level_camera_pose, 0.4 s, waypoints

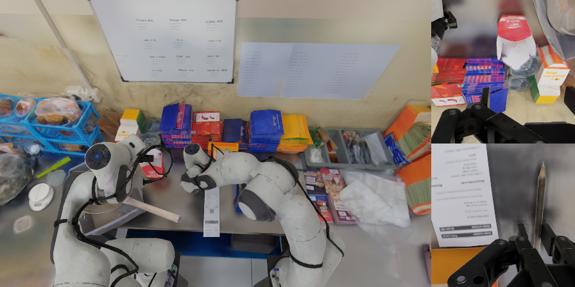R -108 1211 575, 1 100 -1, -99 1 11, 24. L -321 833 505, -1 86 51, -100 -3 3, 88. Camera 1230, 0 82 57, 100 1 0
R473803394501600499401501511024 L420708376499586551400497503088

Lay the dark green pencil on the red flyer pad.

R471804396500600500400500510024
